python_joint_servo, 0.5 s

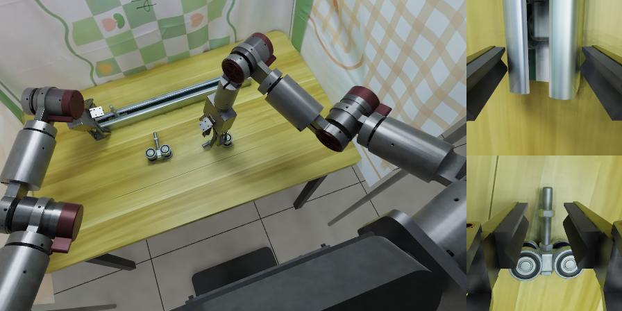R joints 164 -100 -97 -33 16 95 -74, 456 -43 66, 9 20 -98, 96 24 14, 29. L joints 18 95 -76 -19 -17 67 66, 652 266 28, 34 -16 -93, -94 -2 -34, 59. Camera 20 40 954, 37 -14 -92, -34 -94 0
right.servo_j([2.859, -1.749, -1.692, -0.577, 0.271, 1.651, -1.285])
right.gripper.move(0.029)
left.servo_j([0.309, 1.652, -1.319, -0.329, -0.289, 1.171, 1.145])
left.gripper.move(0.059)

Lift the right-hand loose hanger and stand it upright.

right.servo_j([2.867, -1.751, -1.693, -0.522, 0.271, 1.611, -1.289])
left.gripper.move(0.052)
